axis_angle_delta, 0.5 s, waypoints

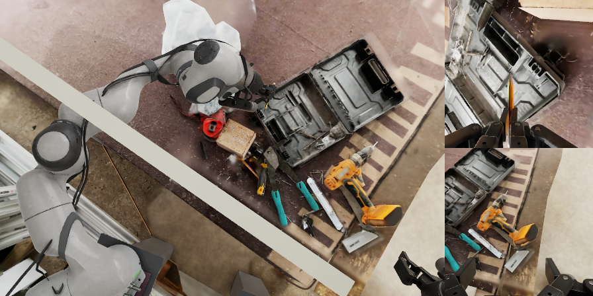R 349 -462 388, 48 1 -88, 0 -100 -1, 88. L 693 -2 98, 15 -53 -84, 1 85 -53, 7. Camera 292 2 1257, 16 6 -99, 36 -93 0

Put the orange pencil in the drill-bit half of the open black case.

right gripper: 8.8
left position: 1.0 -2.7 -4.3; rotation: -0.13 -0.34 -0.93 12.8; gripper: 0.0
